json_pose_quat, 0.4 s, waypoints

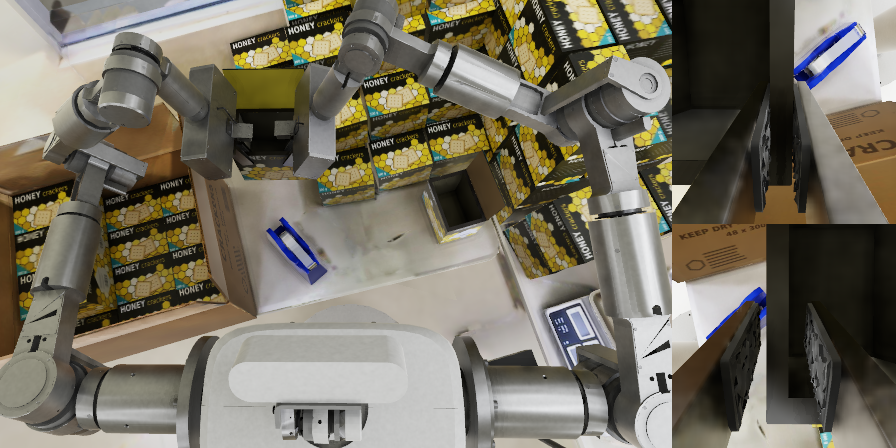R 427 92 404, -1 43 -90, 100 1 0, 20. L 425 179 405, 0 -20 -98, -100 -1 0, 7. Camera 52 -37 1179, 29 5 -95, 0 -100 -5
{"right": {"position": [0.427, 0.092, 0.404], "rotation": [0.156, -0.687, -0.693, -0.153], "gripper": 0.020}, "left": {"position": [0.425, 0.179, 0.405], "rotation": [0.070, 0.707, -0.700, 0.070], "gripper": 0.007}}

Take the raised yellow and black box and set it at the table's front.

{"right": {"rotation": [0.158, -0.686, -0.693, -0.156], "gripper": 0.000}, "left": {"position": [0.424, 0.179, 0.404], "rotation": [0.070, 0.708, -0.699, 0.070], "gripper": 0.046}}
